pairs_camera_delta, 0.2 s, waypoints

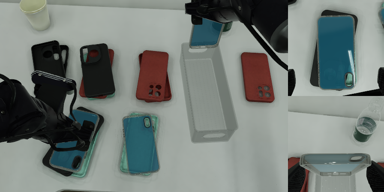R 151 -184 651, -5 -17 98, 100 -5 4, 74. L -164 72 614, 5 24 97, 97 22 -10, 99. Camera 691, 0 -50 -86

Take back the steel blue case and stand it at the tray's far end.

R: position x=-2 y=+4 z=+13 rotation rx=+0.1 ry=+0.0 rz=+0.1 grip=-11 | L: position x=+1 y=+1 z=+7 rotation rx=-0.1 ry=-0.1 rz=-0.3 grip=+1
